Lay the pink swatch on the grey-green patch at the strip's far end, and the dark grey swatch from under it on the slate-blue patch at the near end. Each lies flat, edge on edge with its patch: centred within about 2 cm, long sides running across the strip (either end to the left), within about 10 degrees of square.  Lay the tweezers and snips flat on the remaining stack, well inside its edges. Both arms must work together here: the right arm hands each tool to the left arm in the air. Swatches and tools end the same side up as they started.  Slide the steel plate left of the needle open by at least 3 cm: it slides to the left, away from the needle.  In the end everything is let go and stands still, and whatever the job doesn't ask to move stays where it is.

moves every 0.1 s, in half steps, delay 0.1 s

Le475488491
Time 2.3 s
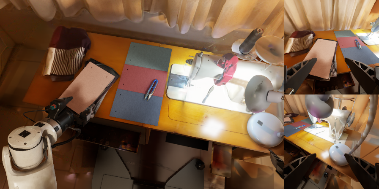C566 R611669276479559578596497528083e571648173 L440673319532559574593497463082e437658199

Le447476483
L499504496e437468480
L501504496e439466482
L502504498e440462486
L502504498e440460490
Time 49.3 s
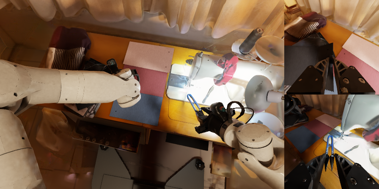C566 R550677312467571563589500546026e622614215 L470684352479577561591493541009e423589292

L519506479503518494492
L519506477501518494492
L521506479501518494492
L514504486501512496492
L512506486501510496492
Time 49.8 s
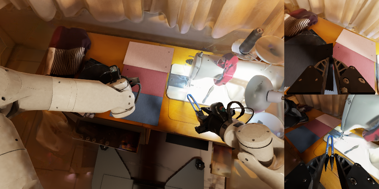C566 R550677312467571563589500546026e622614215 L474685348492576564596488527009e419589290

L518506483501514494492
L519508477501516494492
L519508477501514494492
L518506481501512494492e483514490
L518506481501512494492e483514490
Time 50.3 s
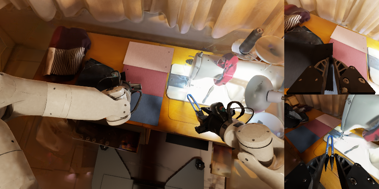C566 R550677312467571563589500546026e622614215 L479686343504575566597482514009e416589288

L521508479499512492492
L523506477499514492492
L521508477501512494492
L521508477501512494492
L516506484499510494492
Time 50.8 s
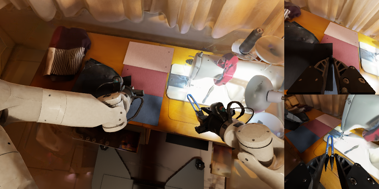C566 R550677312467571563589500546026e622614215 L485687339516574565597475504009e413591286

L514504484499508496492
L520504481499508496492
L525506478499510494492
L523504479499510494492
L521504479499510496492
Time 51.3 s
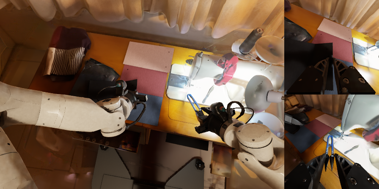C566 R550677312467571563589500546026e622614215 L490688334525573563596471496009e412592285

L523504479499510496492
L523504479499510496492
L516504484499506496492
L516504486500506498492e500512500
L522502483500506500492
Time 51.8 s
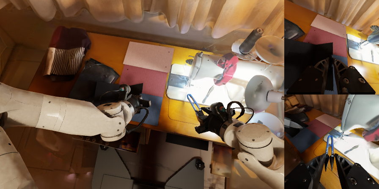C566 R550677312467571563589500546026e622614215 L494688330532572561594467490009e412593285

L526502482500506498492
L528500482500506498492
L524500483500506498492
L528500482500506498492
L526502482500506498492
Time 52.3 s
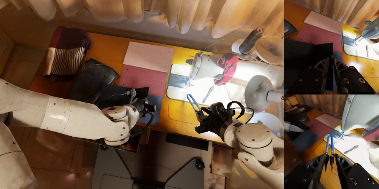C566 R550677312467571563589500546026e622614215 L501688326536572559593466485009e414595287

L526500482500506498492
L524506485
L526510486500504500492
L525512489
L522510495
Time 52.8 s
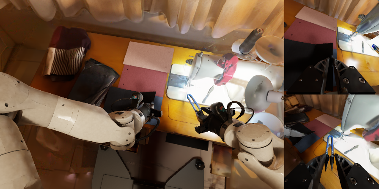C566 R550677312467571563589500546026e622614215 L507690322538572557592466482009e419597289

L519512493
L517510494
L517508494502502500492
L516508496e508516503
L512508496e506516501
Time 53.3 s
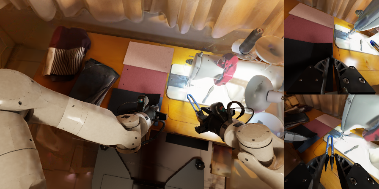C566 R550677312467571563589500546026e622614215 L512692320539572557592466481009e423599292

L512508496
L510508499
L506510499
L504510499
L504510499
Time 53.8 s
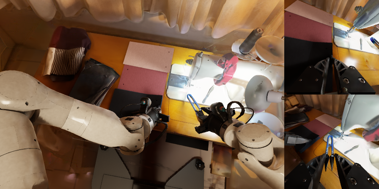C566 R550677312467571563589500546026e622614215 L514694319539572557592466480009e425602292

L504510501
L504510501
L504510499
L504510499
L504512499
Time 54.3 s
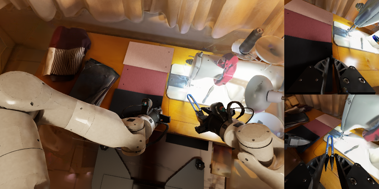C566 R550677312467571563589500546026e622614215 L515696319539572557592466481009e427603293

L504508499
L502508500
L500508502
L500510502
L500506500500500500515
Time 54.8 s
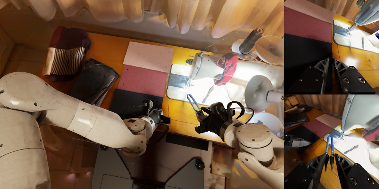C566 R550677312467571563589500546026e622614215 L515698318539572557592466481009e428605293

L500502500500500500515
L500502500500500500512
hold
hold
hold
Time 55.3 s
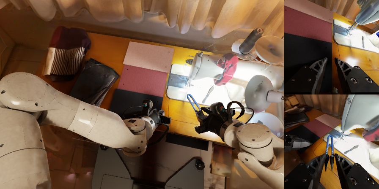C566 R550677312467571563589500546026e622614215 L515698318539572557592466481022e428605293

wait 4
R498500500500498500490 L498488500
R496500501 L496476499
R496502503 L494472497
R494502503500498500490 L492474499502508502500
R492502503 L486474502504512503500
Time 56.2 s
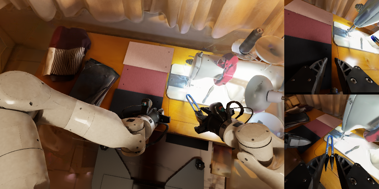C566 R549677312467571562588500547026e622615215 L514694318539572557592466480022e426602293

R490500503500496500490 L482474504504512503500
R490500501 L484474502504514503500
R494500503 L488482502502510502500
R488502504500496500490 L486486504504514503500
R482502504 L481486507507520505500
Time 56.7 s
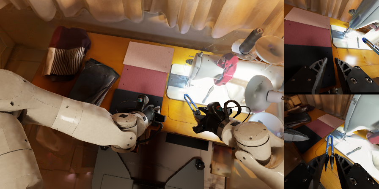C566 R547677312465571561587500549026e621617216 L511689319544571555590469468022e420596290

R478502505500494502490 L475484511509522507500
R474502505500492502490 L475484509507522507500
R475504507500492500490 L477486509507522507500
R471502508500492500490 L477486511509522507500e467484476
R471502508500492500490 L475486509509522507500e466486474
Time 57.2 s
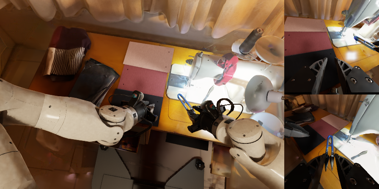C566 R542678313462571559584500555026e619623219 L505686321550570551583477449022e413589286

R471502506500492500490 L473486512507522505500
R469502506500492500490 L475484511507522507500
R469502508500492502490 L474484514509520507500
R469502508500490502490 L476484513509522507500
R471504506500490500490 L474488514509522507500
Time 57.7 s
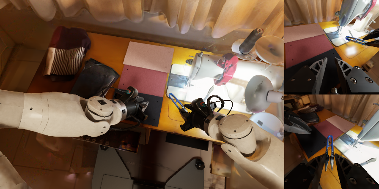C566 R534679315457571556580500561026e616629223 L499682323556570544571486431022e406585280

R471502506500492500490 L476486515509522507500
R471502506500492500490e494506527 L473486512507520507500
R469502508500492500490e494502529 L474484514509520507500
R469502508500492500490 L476486513509522505526
R469504506500490500490 L478488513507522505526
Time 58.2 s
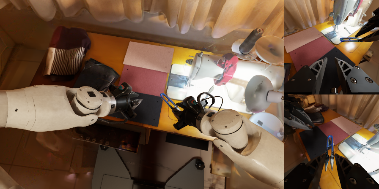C566 R527679316453571553575500566026e613631229 L494679325561570537556495417027e403581275

R471504506500490500490 L478488513507522505515
R471504508500492500490 L483492510504524503500e493498491
R469502508500492500490 L489496510502522502500e497502496
R469502506500492500490e492496529 L491498509502522502500
R471502506500490500490e494492531 L495498507502524500500
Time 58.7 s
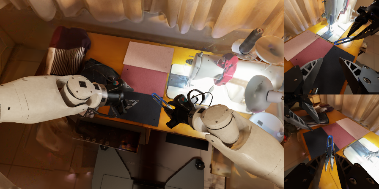C566 R519680318449571549570500572026e610634234 L490678327566571525536499407047e402579273

R471502508500490500490 L495498507502524500500
R471502508500492500490 L493500507500524502500
R471504506500492500490 L493500507500524502500
R469504506500490500490 L495498509502524500500
R469504506500490500490e490492532 L497498506502524500500
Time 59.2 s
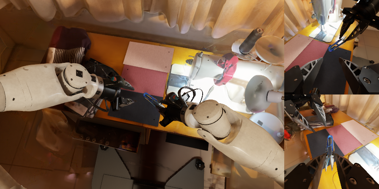C566 R512681319446571545564500577026e607635241 L489677327570571510514500401047e405578277

R471502508500492500490e492490531 L495498507500524500500
R471502508500492500490 L495498507500524500500
R471502506500492500490 L495500509502522500500
R473502506502492500490 L495500509502526500500
R473502506500492500490 L495500507500530500500
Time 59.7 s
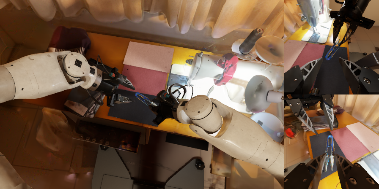C566 R505682321443571541558500581026e604634248 L488677327571570493491500400047e410579281

R478502505500494500490e493488523 L495498509502522502500
R484502504500496500490e497486523 L495498509502524502500
R484502504500494500490 L495498505500532500500
R486502504 L495500511502536500500
R490500503 L491500511502534500500
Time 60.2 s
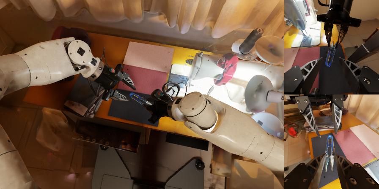C566 R500682322440571538554500584026e602633252 L487677328566570474464500407047e417582287

R494500501 L499504508502526500500
L505510505500518500500
Re504484512 L506508499500510500500
Re506482511 L506506499e500510502
R504500501 L508506499
